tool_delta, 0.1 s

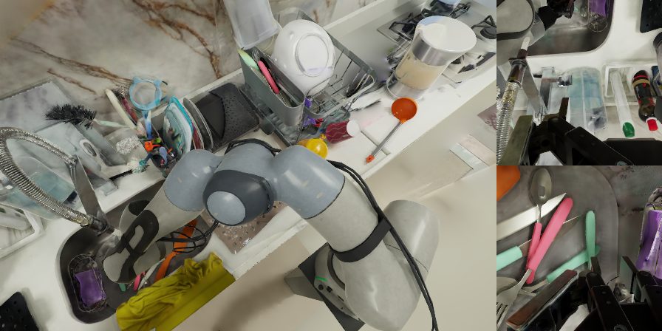R -454 915 43, -45 79 -43, -65 -61 -44, 28. L -450 420 -57, -29 88 38, -83 -3 -56, 88. Camera 1014, 0 90 44, 100 0 0

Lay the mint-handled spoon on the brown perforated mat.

R498489523500501499499 L500500500500500500501
